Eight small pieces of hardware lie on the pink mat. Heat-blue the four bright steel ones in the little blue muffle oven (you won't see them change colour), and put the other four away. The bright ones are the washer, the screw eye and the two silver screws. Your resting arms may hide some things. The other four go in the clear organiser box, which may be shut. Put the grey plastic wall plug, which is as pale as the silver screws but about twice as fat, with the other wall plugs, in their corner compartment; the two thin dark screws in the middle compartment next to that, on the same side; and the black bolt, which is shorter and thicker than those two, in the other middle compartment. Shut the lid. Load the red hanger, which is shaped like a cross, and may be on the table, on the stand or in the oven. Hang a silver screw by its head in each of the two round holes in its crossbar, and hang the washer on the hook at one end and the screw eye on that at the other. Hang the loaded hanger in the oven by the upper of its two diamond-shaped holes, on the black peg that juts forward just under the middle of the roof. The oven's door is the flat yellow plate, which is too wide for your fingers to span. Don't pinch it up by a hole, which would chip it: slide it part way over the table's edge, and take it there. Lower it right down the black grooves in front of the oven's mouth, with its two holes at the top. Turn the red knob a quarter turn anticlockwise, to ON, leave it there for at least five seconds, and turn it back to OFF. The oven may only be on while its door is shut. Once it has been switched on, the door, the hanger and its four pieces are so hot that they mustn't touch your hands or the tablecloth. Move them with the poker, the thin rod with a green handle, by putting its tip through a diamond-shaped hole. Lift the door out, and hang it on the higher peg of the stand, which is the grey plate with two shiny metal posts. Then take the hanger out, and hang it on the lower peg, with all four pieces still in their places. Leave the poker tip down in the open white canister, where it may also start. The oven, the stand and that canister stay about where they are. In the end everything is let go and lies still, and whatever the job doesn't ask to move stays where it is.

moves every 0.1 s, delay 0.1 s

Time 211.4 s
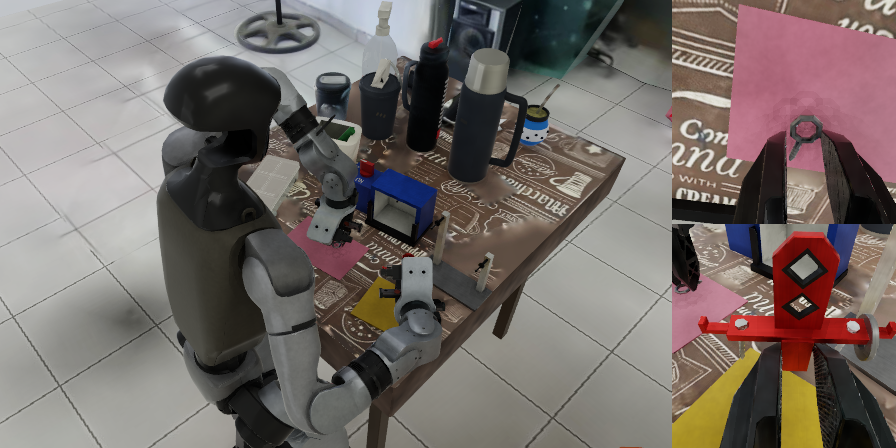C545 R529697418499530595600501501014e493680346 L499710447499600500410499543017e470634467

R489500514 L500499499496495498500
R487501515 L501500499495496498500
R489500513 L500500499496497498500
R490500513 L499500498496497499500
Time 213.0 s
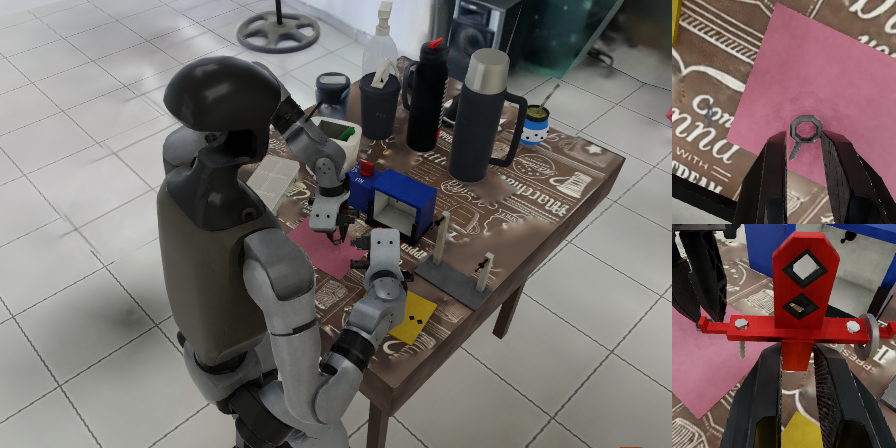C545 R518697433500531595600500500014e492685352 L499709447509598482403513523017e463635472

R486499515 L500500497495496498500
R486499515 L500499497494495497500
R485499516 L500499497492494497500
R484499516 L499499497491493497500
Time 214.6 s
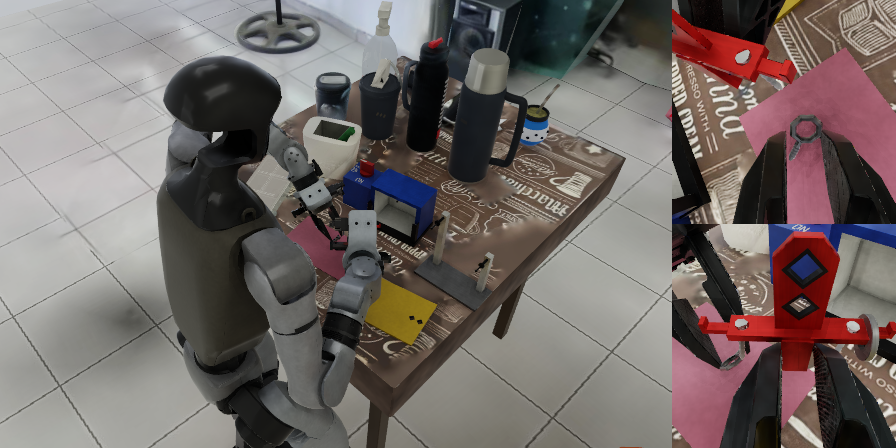C545 R509698445500532595600501500014e492689360 L499706446548574452414529459017e442644480

R495497503 L501493495483485492500
R495497504 L500492495483485492500
R495497504 L500492495483485492500
R495497503 L500492496484485492500
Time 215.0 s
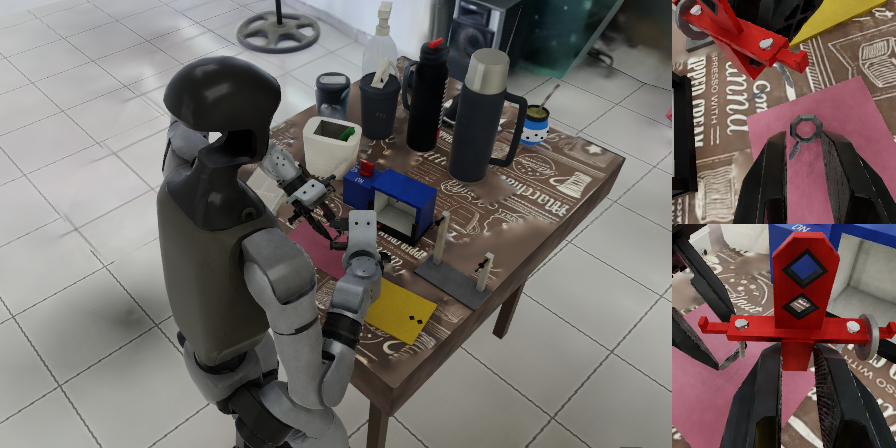C545 R509698445500532595600501500014e492689360 L499705446563560451426527438017e437647480

R495497503 L500492496484485492500
R495497503 L499491496483485492500
R495497504 L498492496483485492500
R495497504 L498492497483485492500
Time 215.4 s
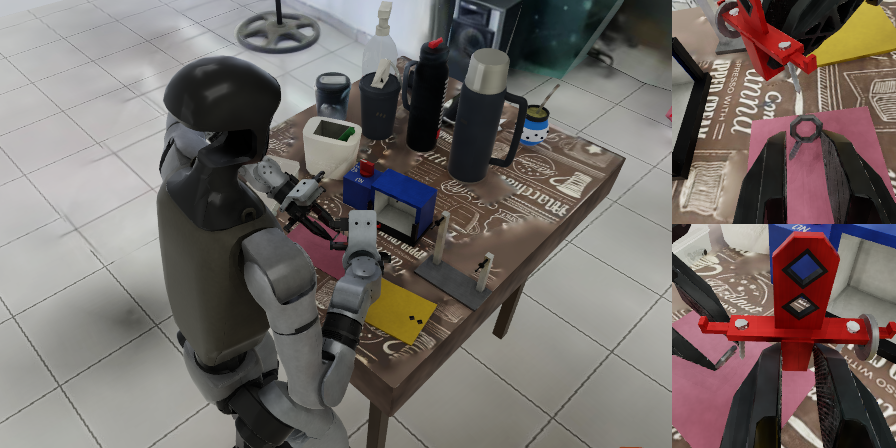C545 R509698445500532595600501500014e492689360 L499703445577545454442519421017e433651479

R495497503 L498492498483484492500
R496498502 L498492498483484492500
R496498502 L497492498483485492500
R496498502 L496492498484485493500
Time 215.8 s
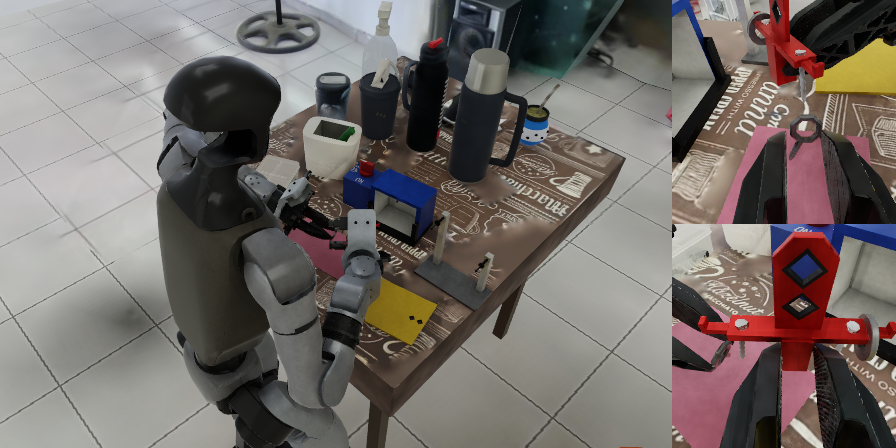C545 R509698445500531595600501500014e492689360 L498701445588529464460507409017e430656478

R496498502 L494491497484485493500e489519493
R496498502 L493491496484485492500e488520492
R496498502 L493488495484485491500
R496498502 L493487496484486491500
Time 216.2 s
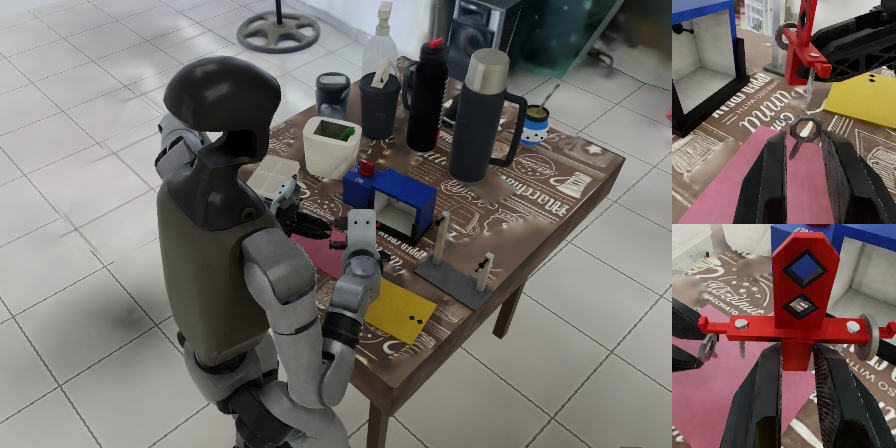C545 R509698445500531595600501500014e492689360 L497700445596517479480491402017e427663476

R497499502 L490489496486487493500
R498499502 L490490495487490494500
R499499501 L491492495490493495500
L491492494492495496500
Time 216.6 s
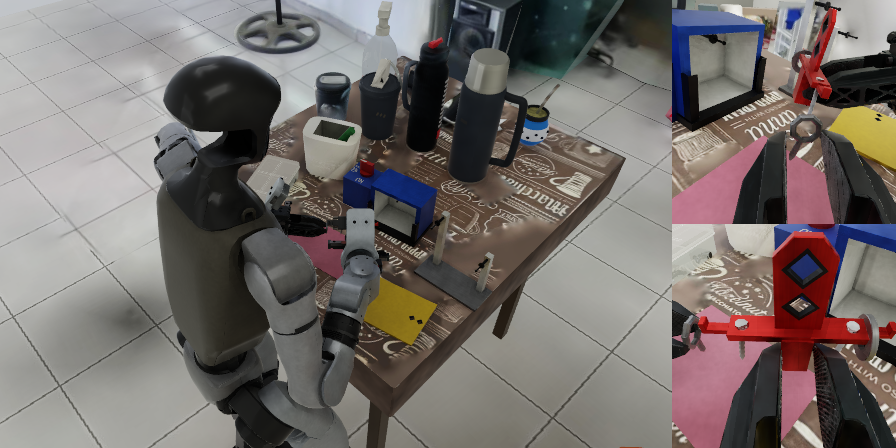C545 R508697445499531595600500501014e492689360 L494696446600507493495478403017e425668473

L491494494494496497500
L491494494494497498500
L492494493494498498500
L493495493495499499500
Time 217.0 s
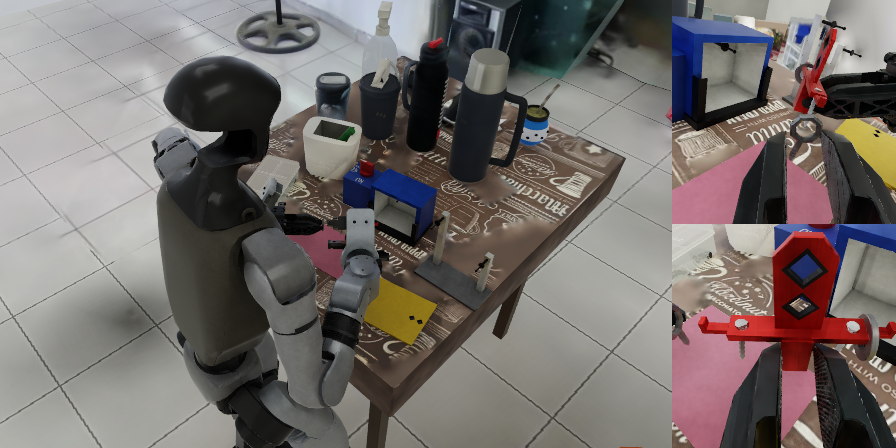C545 R508697445499531595600500501014e492689360 L493694446600503499500473404017e424670472

L496496493495499500500
L498496493495500500500
L499496493496500500500
L499498493497500500500
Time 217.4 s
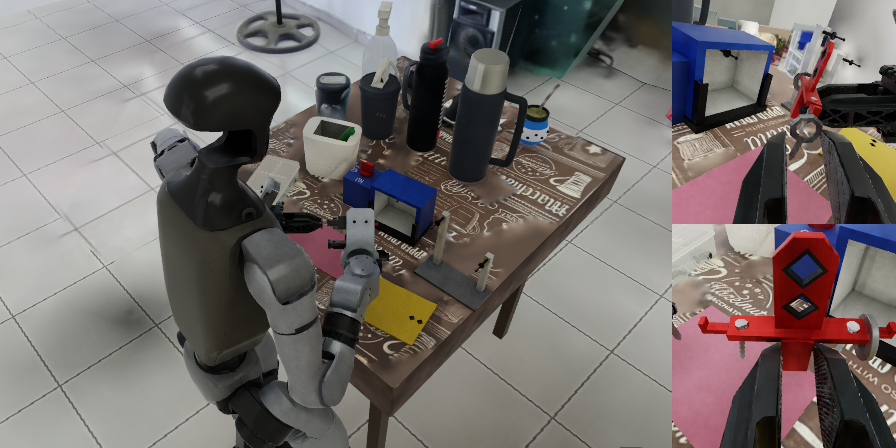C545 R508697445499531595600500501014e492689360 L492693446600501501502471404017e423670472

L501499494497500501500
L501500493
L502501494497501501500
L502501495497501501500
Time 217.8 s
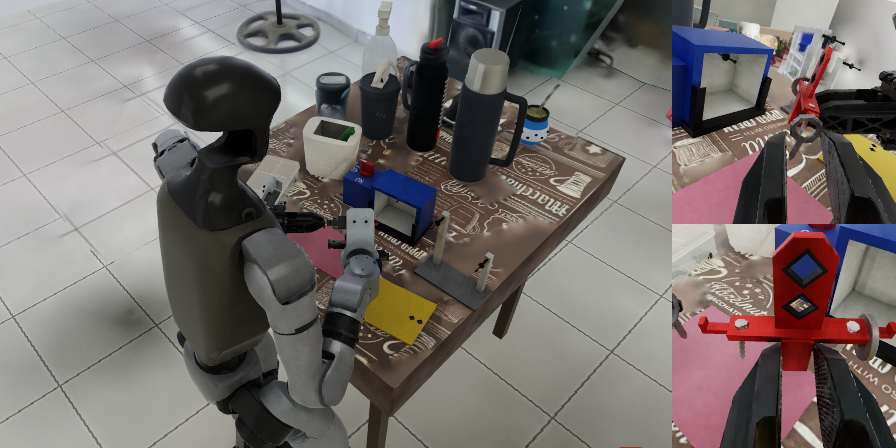C545 R508697445499531595600500501014e492689360 L494692445600501502502470405017e424670472

L503501495
L503502495
L502502495
L499502495
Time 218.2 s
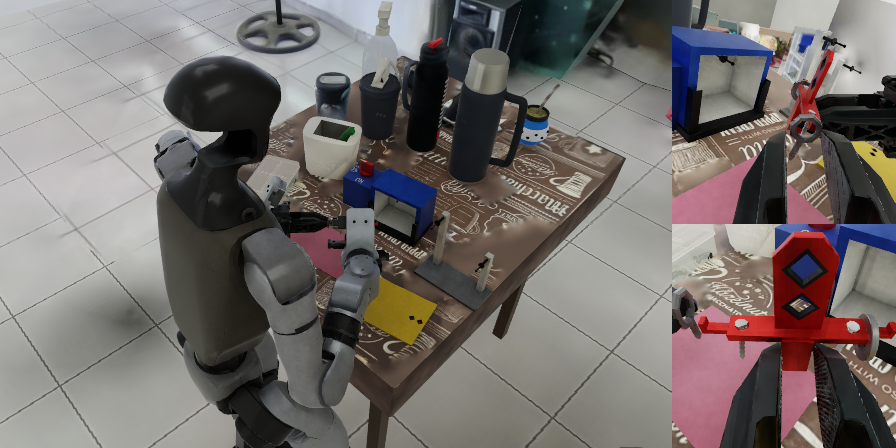C545 R508697445499531595600500501014e492689360 L496692445600500502502469405017e425671472

L498502495
L497502494
L497502494
L497502494
L497502495
L497501494
L497501494
L497501494
L497501494
L497501495
L497501495
L497501495
L497501495
L497501495
L497501495
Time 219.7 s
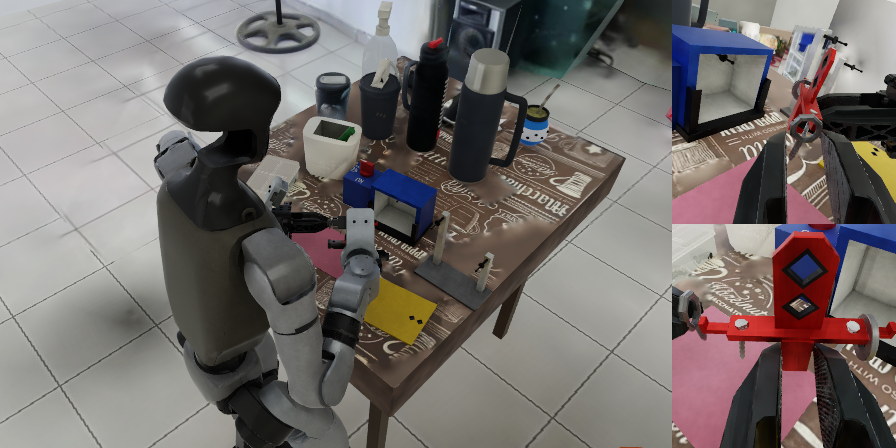C545 R508697445499531595600500501014e492689360 L496692445600501502502469405017e425671472

L498500496
L499500497
L499500497
L499501498
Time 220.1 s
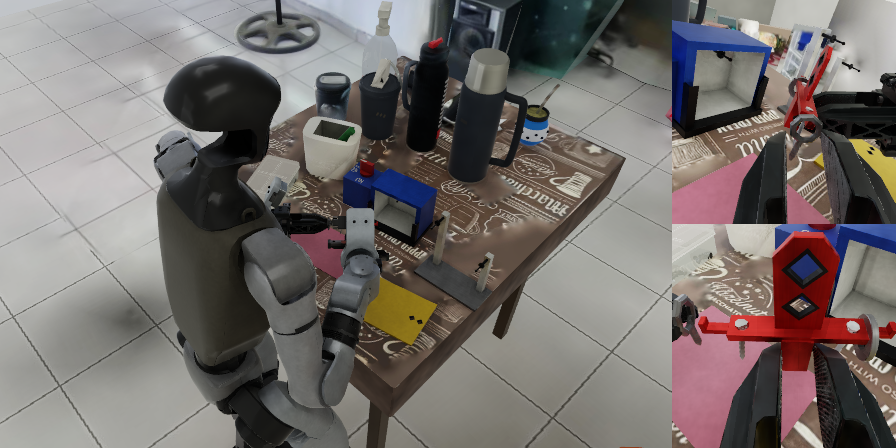C545 R508697445499531595600500501014e492689360 L496692445600501502502468405017e425671472

L499501498
L499500498
L499500498
L499501498
L499501498
L500501497
L502501496
L503501496
L502501497
L502500499
hold
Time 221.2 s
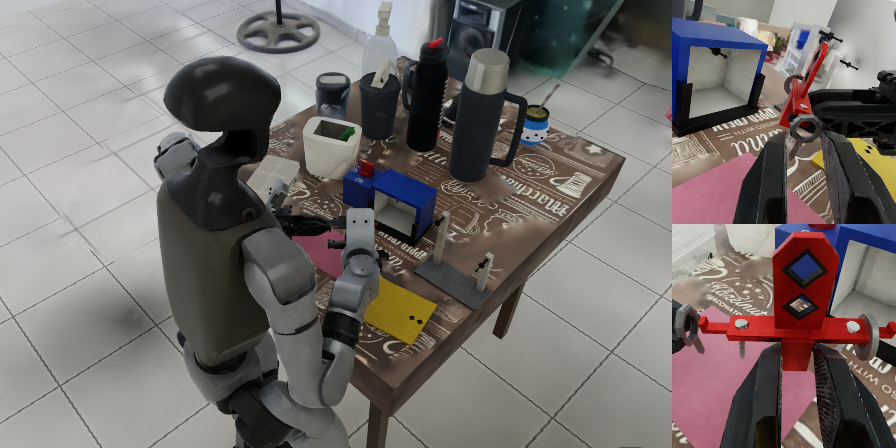C545 R508697445499531595600500501014e492689360 L496693444600502501502468405017e426672471

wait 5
L501500501
L502500501
L503500500
L504500500
L505500500
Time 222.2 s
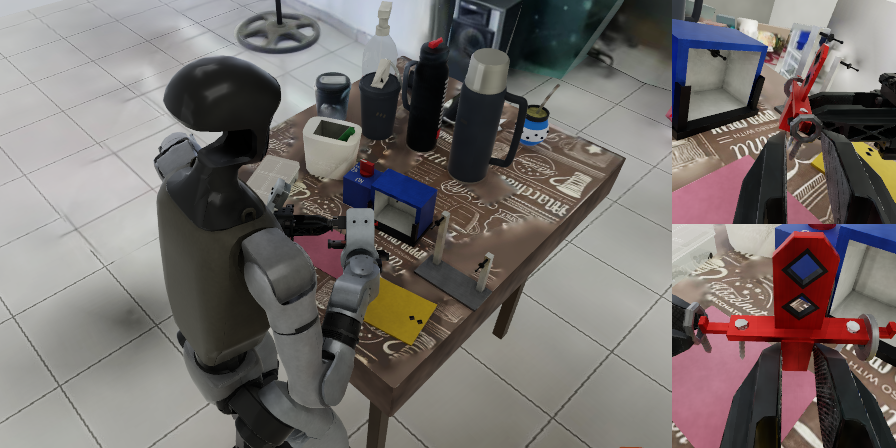C545 R508697445499531595600500501014e492689360 L497692444600502501502468405017e427672471

L505500500
L505501500
L504501500
L502502500
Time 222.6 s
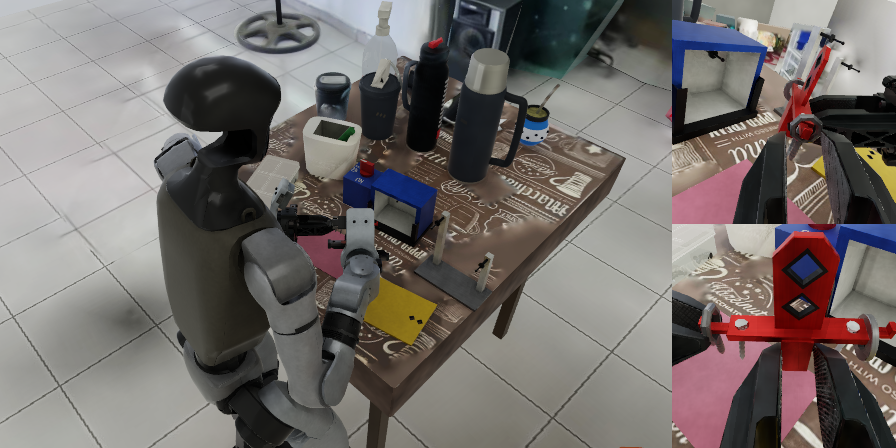C545 R508697445499531595600500501014e492689360 L499692444600502501502468405017e428673472

L501503500
L500502500
hold
hold
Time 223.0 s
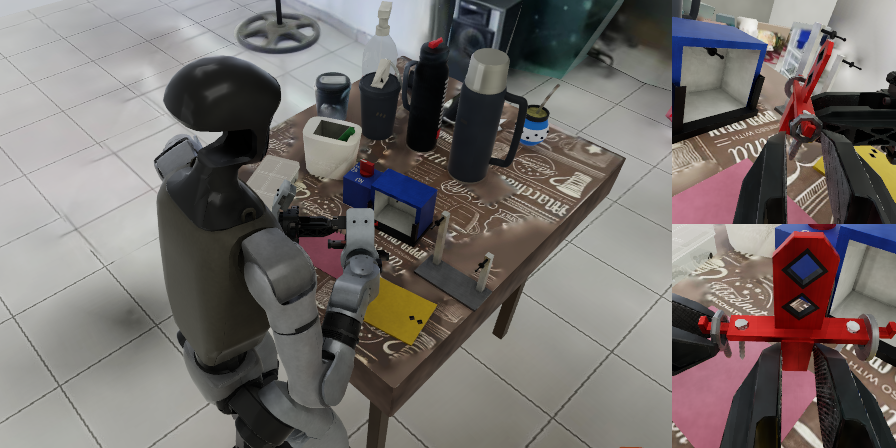C545 R508697445499531595600500501014e492689360 L500693444600502501502468405017e428673471

hold
L499500501499500500514
L500500501500500500514
L500500501500500500509
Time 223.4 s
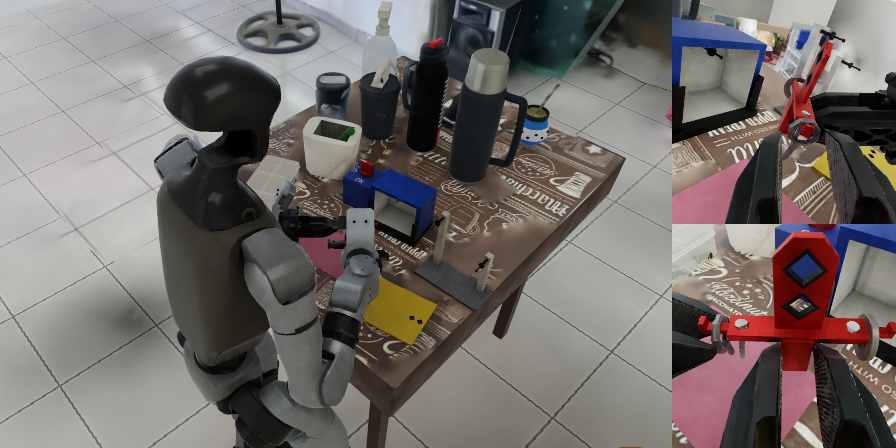C545 R508697445499531595600500501014e492689360 L500693444600502501502468405025e428673471

hold
hold
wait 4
L497500500
L494500500
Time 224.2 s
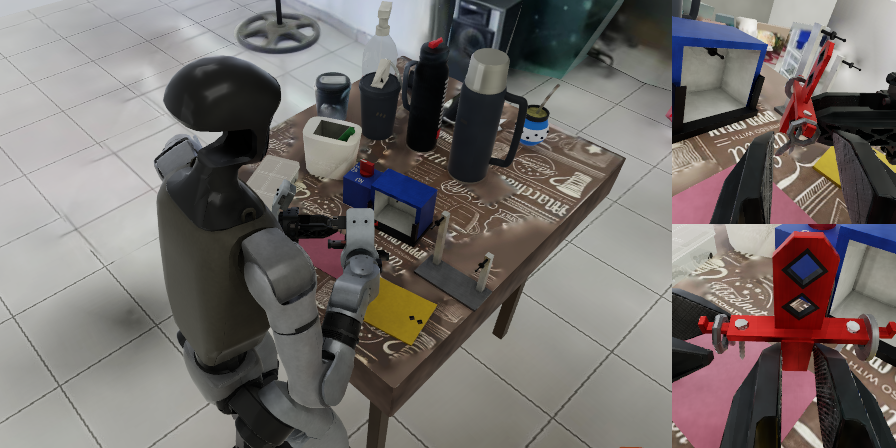C545 R508697445499531595600500501014e492689360 L500693444600502501502468405030e428673471

L492500499
L493499498
L493499497
L493499497
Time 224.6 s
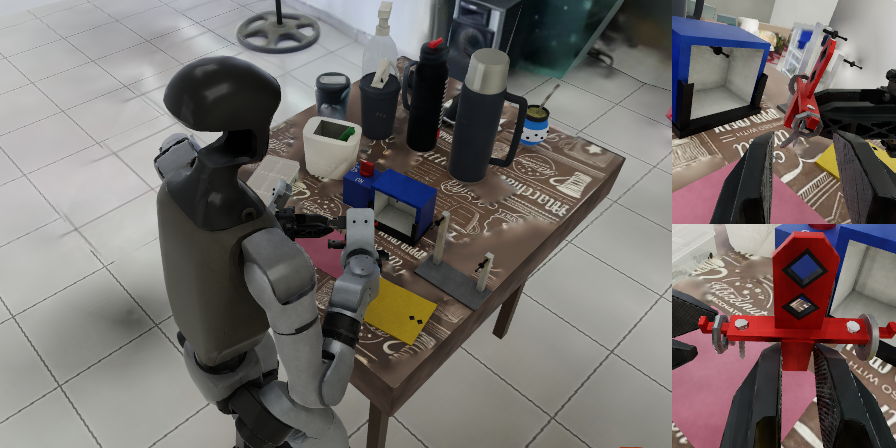C545 R508697445499531595600500501014e492689360 L497693444600502502502468405030e427672471

L493499497
L494499498
L495499498
L494500498
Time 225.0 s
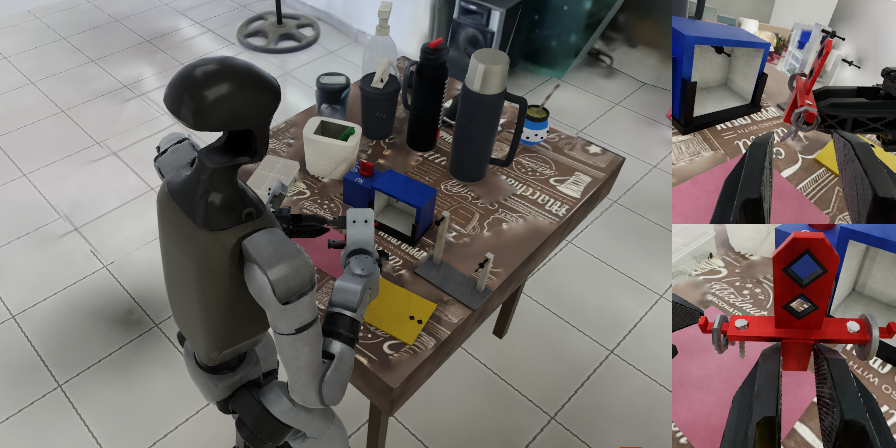C545 R508697445499531595600500501014e492689360 L496693444600502502502468405030e425672471

L494500497
L493500497
L493500498
L493500498
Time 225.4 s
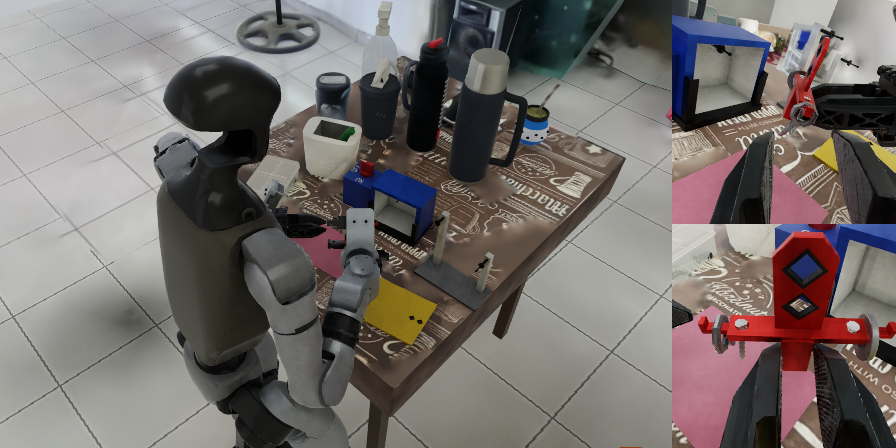C545 R508697445499531595600500501014e492689360 L494693444600502502502468405030e424672471

L494500498
L496500497
L497500498
L498500498
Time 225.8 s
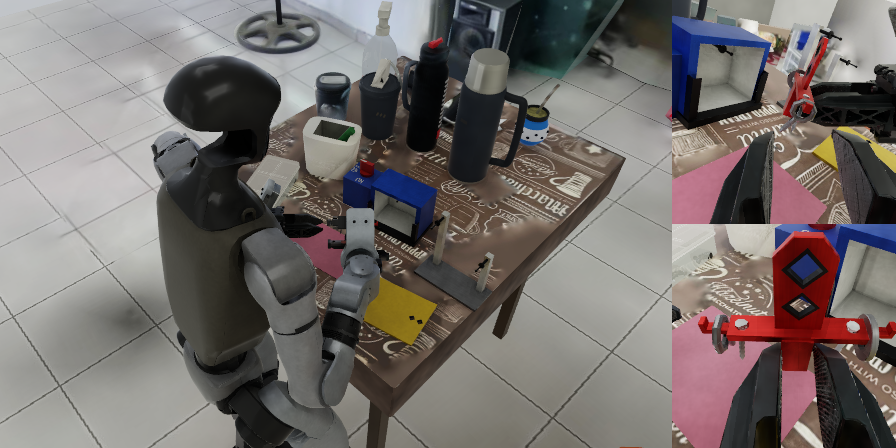C545 R508697445499531595600500501014e492689360 L493693444600501502502468405030e423671471

L498500498
L499501497
L499501497
L499501498
L498501498
L498501498
L498501498
L499501498
L499501498
L499501498
L499501498
L499501498
L499500498
L499500498
L499501498
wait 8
R503505506498504501490
R506511511496509503490
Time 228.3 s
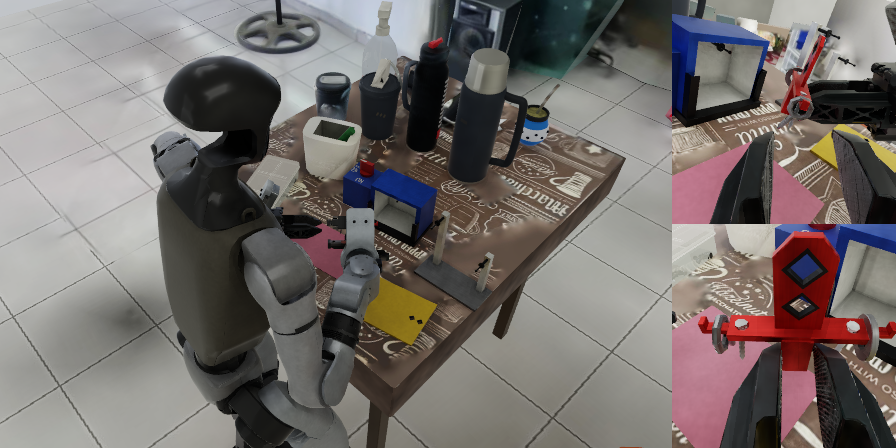C545 R508697445499531595600500501014e492690361 L492693444600502501502468405030e423671471

R512518516493515504490
R515524517491519504490
R517524517492521503490
R518524515492521502490
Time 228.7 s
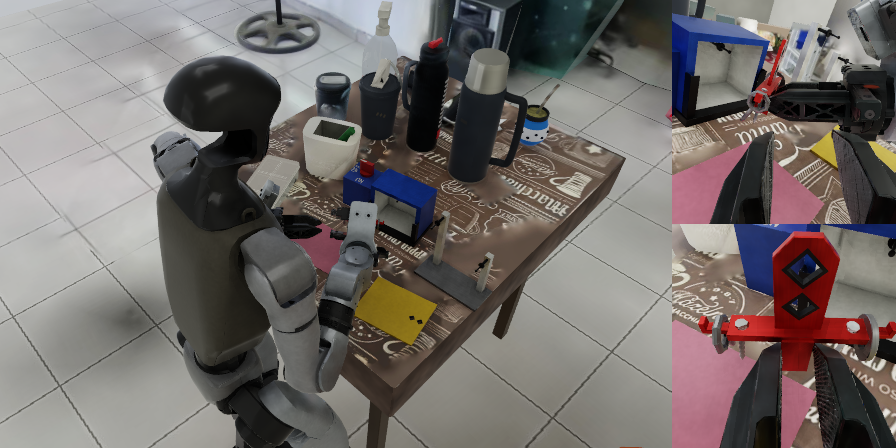C545 R512702452515536592598505482014e489692369 L492693444600502501502468405030e423671471

R519521511494521500490
R519518508495521499490
R516511502498519497490
R512505498499516495490
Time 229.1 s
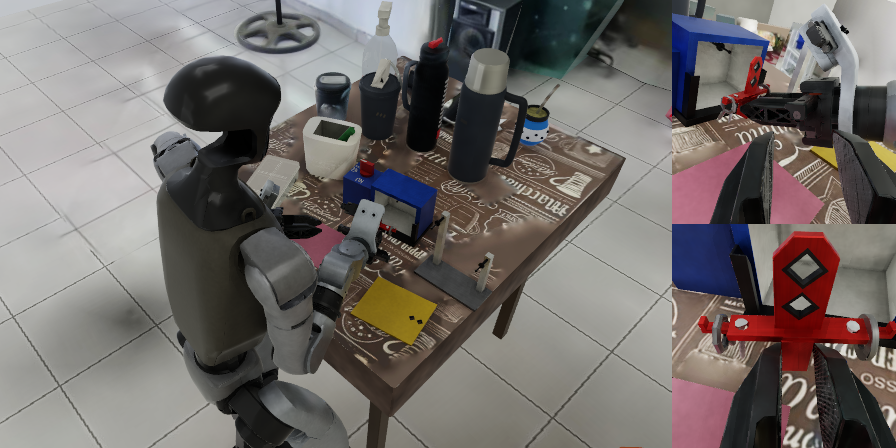C545 R520708455538542582590504456014e484694377 L492693444600502501502468405030e423671471

R507501494501513495490
R503498493501510495490
R503498499501506496490
R503498506501502497490
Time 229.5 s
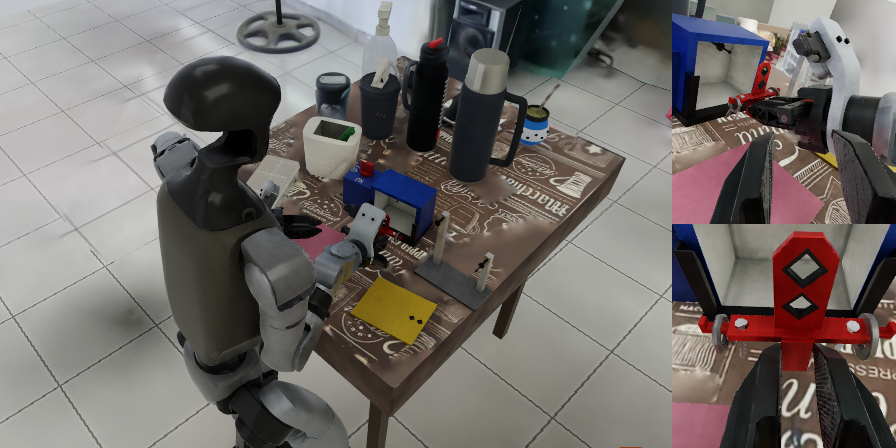C545 R523709453553540574581500442014e480694378 L492693444600502501502468405030e423671471

R503499509
R503500508
R502500508
R502500507
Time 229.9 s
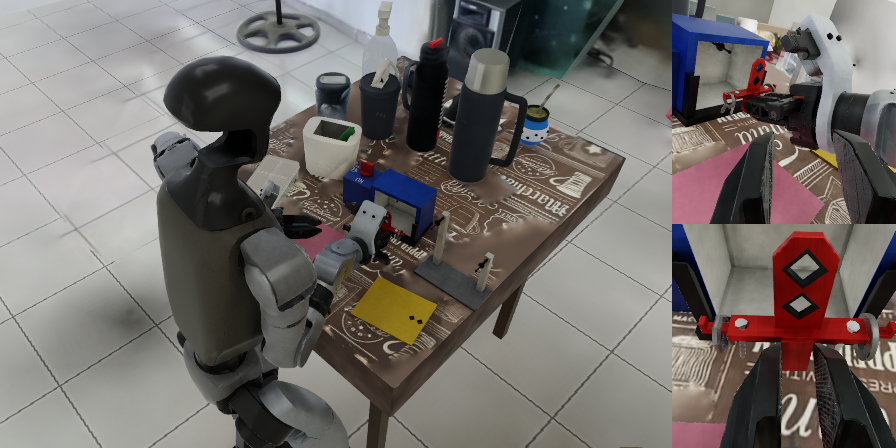C545 R524709455555539574581499441014e481694380 L492693444600502501502468405030e423671471

R501500507
R501500508
R500499506
R499499504
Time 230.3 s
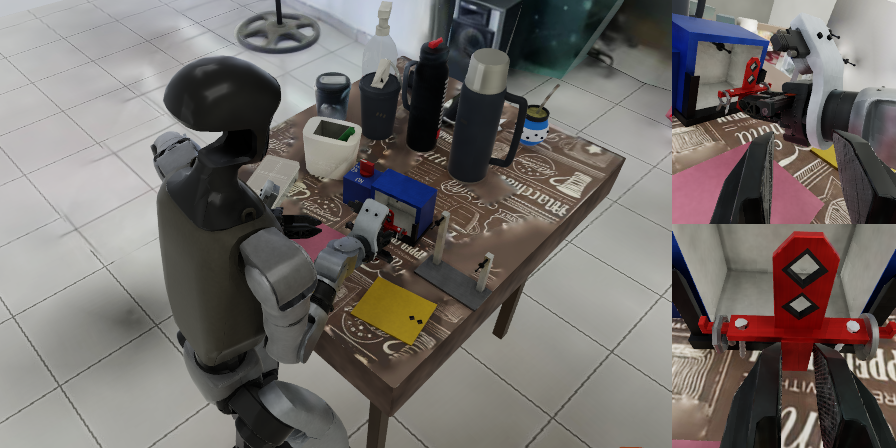C545 R526710456555539574580498441014e482694381 L492693444600502501502468405030e423671471

R498498503
R498498503
R498498503
R498498503
R498498503
R498497503
R497498503
R497498503
R498498503
R498498503
R498498502
R498499502
R498499502
R498499502
R497499502
R497499502
R498499502
R499499501
hold
R499499501
R498499501
R498499502
hold
R500499505502500500490
R501499509
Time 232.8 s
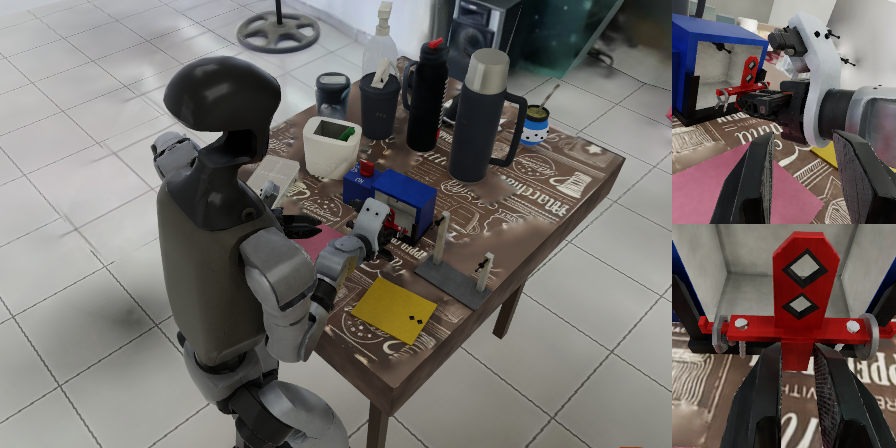C545 R526710457555539574580499441014e482693382 L492693444600502501502468405030e423671471

R502499511502499499490
R503499510
R502500506
R502500505
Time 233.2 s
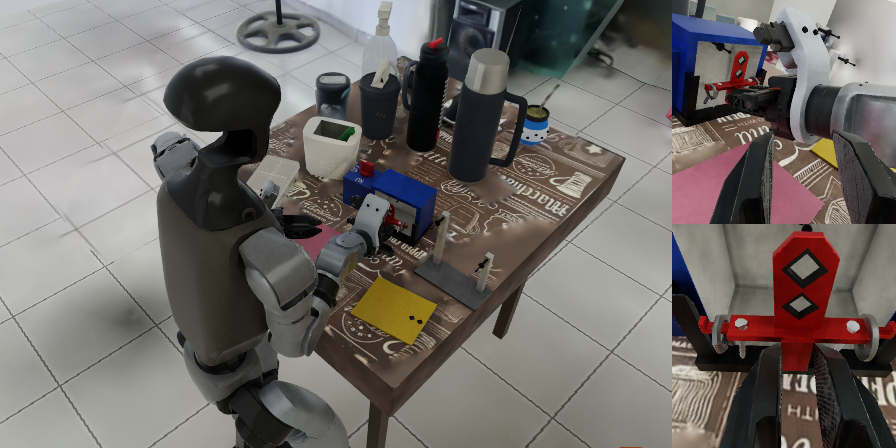C545 R527710460555537575581499442014e483693384 L492693444600502501502468405030e423671471

R502499505
R503499506
R503499506
R503499506
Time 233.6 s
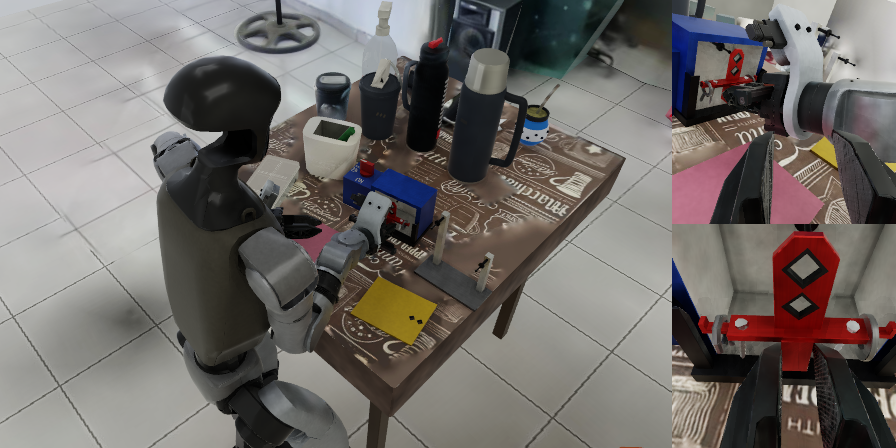C545 R528710462555537575581498442014e484693386 L492693444600502501502468405030e423671471

R503499505
R502499504
R500499502
R499499502
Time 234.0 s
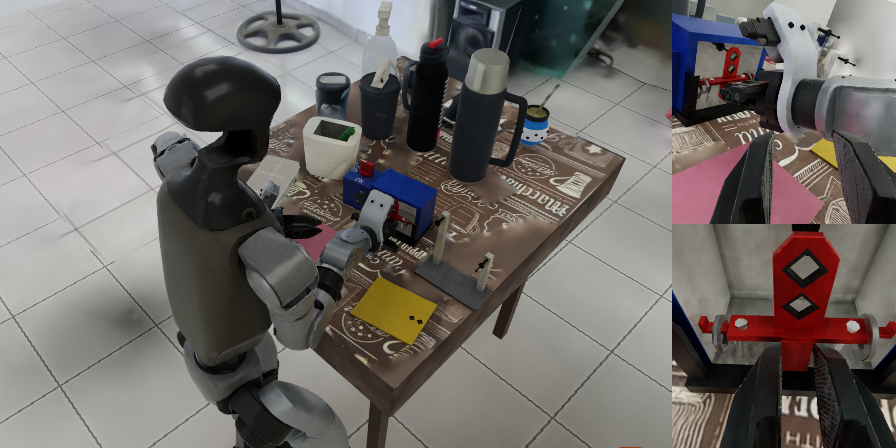C545 R529710463555537575581498442014e485692387 L492693444600502501502468405030e423671471

R499499502
R499499501
hold
R499498501
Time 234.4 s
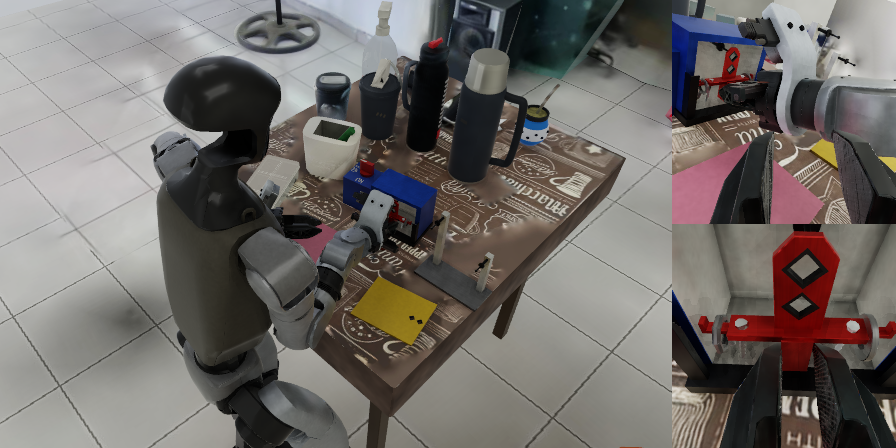C545 R529710463555537575581499442014e485692387 L492693444600502501502468405030e423671471

R500498501
R500498501
R499498501
R500498501
R500498501
R499498501
R499498501
R500498501
R500498501
R499498501
R499498501
R500498501
R499498501
R499498501
R500498501
R500498501
R499498501
R499498501
R501498502502500500490
R502498503
R503499504
R503499504
R502499504
